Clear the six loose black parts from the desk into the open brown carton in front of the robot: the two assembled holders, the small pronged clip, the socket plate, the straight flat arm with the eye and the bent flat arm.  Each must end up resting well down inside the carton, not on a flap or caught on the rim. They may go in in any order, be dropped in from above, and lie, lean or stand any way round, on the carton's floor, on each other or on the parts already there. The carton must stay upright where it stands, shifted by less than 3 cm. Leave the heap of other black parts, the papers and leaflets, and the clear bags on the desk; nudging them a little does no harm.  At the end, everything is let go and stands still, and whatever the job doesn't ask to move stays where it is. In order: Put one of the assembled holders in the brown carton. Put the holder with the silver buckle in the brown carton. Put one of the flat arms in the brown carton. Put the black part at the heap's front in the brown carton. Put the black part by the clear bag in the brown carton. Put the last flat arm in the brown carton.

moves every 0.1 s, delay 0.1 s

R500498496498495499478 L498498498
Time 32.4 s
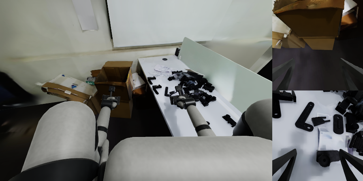C545 R585658383510567574598480505089e579604266 L447657382487565575598518501089e459605265

R498499489496490497477 L494496497
R500499484494485495489 L492493496
R499501479493482494500 L488495492
R501502476492482494500 L488495491
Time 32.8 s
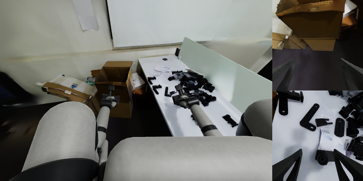C545 R584655381502569572595476520066e586602264 L446655382487564576598519501089e458605264

R502501477492482494500 L489495491
R501500478492481494500 L489495491
R501500478492481494500 L489495491
R501499478493481493500 L490494492
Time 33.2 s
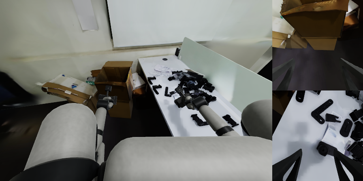C545 R584654373489576564584473546066e598595260 L441652379487564576598519501089e456605260

R500497480494481493500 L490494492
R501497480493481494500 L489495491
R502498480493481494500 L489495491
R502499480494481493500 L490495491
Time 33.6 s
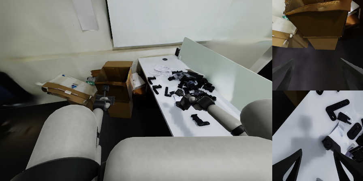C545 R584652365480582553567472569066e609586258 L438650376487564576598519501089e454605257

R501500479493481493500 L490494492
R502501478493481494500 L490494492
R503500479493481494500 L490494492
R503502479493481493500 L490494492
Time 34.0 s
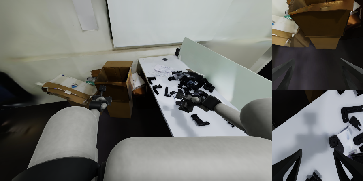C545 R583652358474588540544474586066e616576258 L434647373487564576598519501089e451605254

R501503479493481494500 L490495491
R501503479493481494500 L490495491
R503505478493481494500 L491495491
R503505478493481494500 L491494492
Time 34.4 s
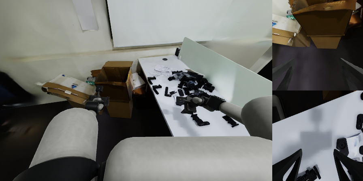C545 R583652350472593525517480596066e619569259 L430644370487564576598519501089e449605251

R505506478493482494500 L490494492
R504506479493482494500 L490494492
R504507480493483494500 L491495492
R504506486495489496500 L495497495
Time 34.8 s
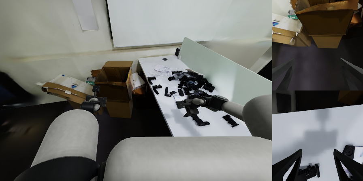C545 R583653343475596510490487599066e620565260 L426642368486564576598519501089e448604249

R504505487496491496500 L496497495
R503505486496490496500 L496497495
R502505486496490497500 L494496495
R503504488496492497500 L496498496
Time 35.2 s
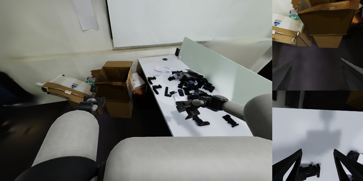C545 R583654339478597503476492597066e620564261 L424640366486564575598519501089e447604247

R505504492497496497500 L498499497
R503504491497495497500 L498499497
R503505489497493497500 L497497497
R502505488496492497500 L495497496
